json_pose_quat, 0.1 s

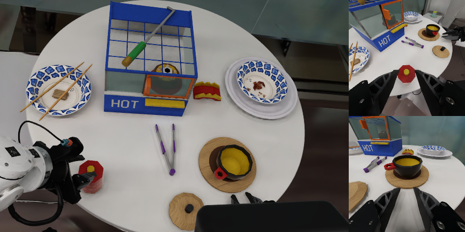R 251 -236 23, 90 8 -43, 9 -100 0, 30. L 315 159 128, 39 -57 -72, -83 -56 -1, 36. Camera 5 141 856, 50 -23 -83, -13 -97 19
{"right": {"position": [0.251, -0.236, 0.023], "rotation": [0.022, -0.846, -0.037, -0.532], "gripper": 0.030}, "left": {"position": [0.315, 0.159, 0.128], "rotation": [0.173, 0.818, -0.437, 0.332], "gripper": 0.036}}

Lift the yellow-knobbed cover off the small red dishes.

{"right": {"position": [0.252, -0.236, 0.022], "rotation": [0.023, -0.846, -0.036, -0.532]}, "left": {"position": [0.313, 0.162, 0.126], "rotation": [0.172, 0.820, -0.436, 0.330]}}
